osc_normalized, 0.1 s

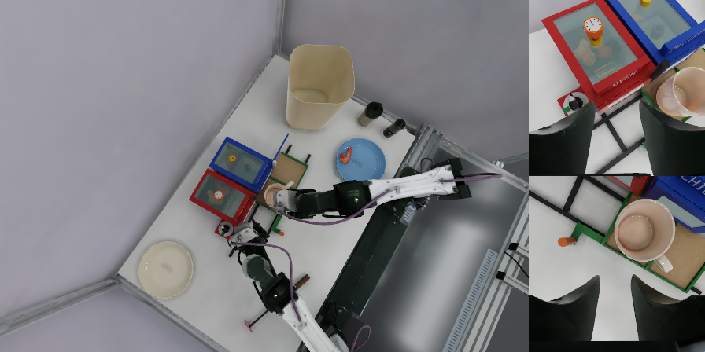R 349 0 169, 50 34 -80, 57 -82 1, 36. L 454 139 175, 80 -45 -40, -47 -88 8, 53. Camera 405 95 986, 10 -15 -98, -84 -54 0

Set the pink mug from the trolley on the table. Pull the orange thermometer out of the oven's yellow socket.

[0.019, 0.015, -0.025, 0.006, 0.000, -0.002, 0.17, 0.086, -0.010, -0.027, -0.005, -0.036, -0.014, -0.21]
